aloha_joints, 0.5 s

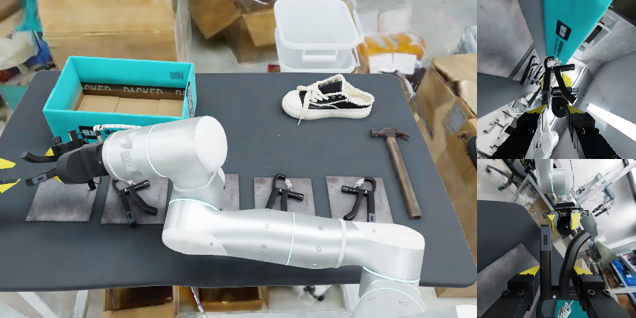R joints 56 57 -60 113 -150 60 42, 713 377 132, 23 87 -44, 57 24 78, 46. L joints 78 89 33 59 4 -17 -85, 661 447 164, 12 -99 3, 52 9 85, 33. Camera 141 -4 849, 63 -3 -77, -2 -100 2
[1.359, 1.553, 0.584, 1.031, 0.072, -0.302, -1.487, 0.38, 0.977, 0.993, -1.043, 1.979, -2.619, 1.053, 0.739, 0.54]

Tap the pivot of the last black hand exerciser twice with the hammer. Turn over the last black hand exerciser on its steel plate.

[1.386, 1.399, 0.588, 0.744, 0.183, -0.548, -1.313, 1.00, 0.900, 0.730, -0.931, 2.031, -2.362, 0.626, 0.804, 0.01]
